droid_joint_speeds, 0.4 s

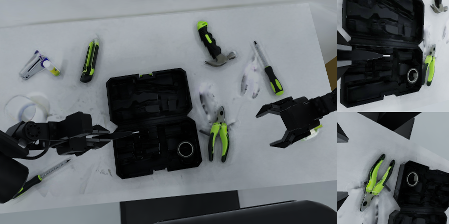R joints 17 -65 9 -123 1 8 69, 250 -229 123, -14 52 -84, 96 28 1, 73. L joints 20 62 -8 -127 7 25 -55, 275 204 107, 4 -60 -80, -100 -8 1, 16. Camera 157 40 835, 23 -2 -97, -10 -99 0

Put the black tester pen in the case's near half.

[0.21, -0.17, -0.39, 0.93, -0.27, -1.04, 0.18, 0.31, -0.19, -0.34, -0.38, -0.17, -0.21, 0.54, 0.30, 1.00]
